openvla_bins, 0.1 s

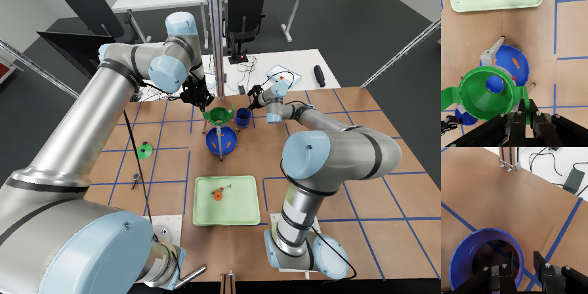R 208 -281 903, -27 0 96, 78 -59 22, 32. L -86 -185 599, 5 41 91, -100 0 5, 7. Camera 813, -5 -41 -91

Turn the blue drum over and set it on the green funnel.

128 129 130 128 128 128 92 128 128 128 128 128 128 1
